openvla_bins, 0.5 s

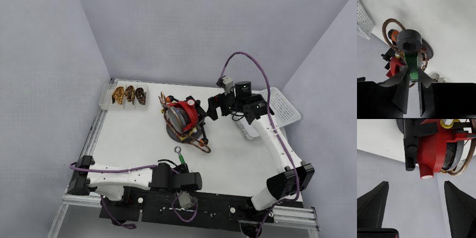R 171 -49 865, -53 -18 83, -80 45 -41, 86. L 26 211 808, 37 10 92, -82 51 27, 15. Camera 985, 2 -54 -84

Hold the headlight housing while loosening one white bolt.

105 99 137 151 79 79 218 133 107 122 135 141 58 0
